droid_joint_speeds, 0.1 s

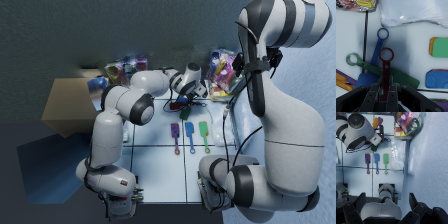R joints -5 -36 -4 -99 -2 63 -9, 271 -321 614, 0 0 -100, 0 -100 0, 90. L joints -23 36 -20 -101 14 134 38, 496 -174 62, -3 -2 -100, -100 -4 3, 16. Camera -171 4 1183, 48 -2 -88, -7 -100 -1

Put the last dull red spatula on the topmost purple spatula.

[0.00, 0.00, 0.00, 0.00, 0.00, 0.00, 0.00, 0.00, 0.35, -0.59, -0.46, -1.02, 0.06, 0.42, 1.42, 1.00]
